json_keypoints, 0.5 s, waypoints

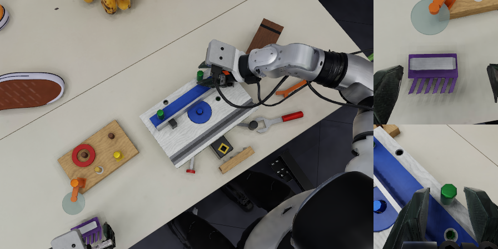R 373 -75 108, 55 56 -62, 71 -70 0, 36. L 237 333 69, 65 -15 -74, -21 -98 2, 81. Camera 164 128 771, 20 -15 -97, -59 -81 1
{"right": {"points": [307.2, -141.7, 183.2, 352.9, -55.1, 108.4, 392.7, -94.0, 108.4]}, "left": {"points": [158.4, 351.4, 157.7, 226.0, 283.8, 69.3, 247.1, 382.8, 67.7]}}

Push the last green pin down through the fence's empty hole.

{"right": {"points": [307.0, -140.9, 183.7, 352.5, -54.0, 109.1, 392.9, -93.7, 109.0]}, "left": {"points": [149.3, 361.9, 154.7, 216.5, 297.5, 63.4, 235.2, 397.6, 63.4]}}
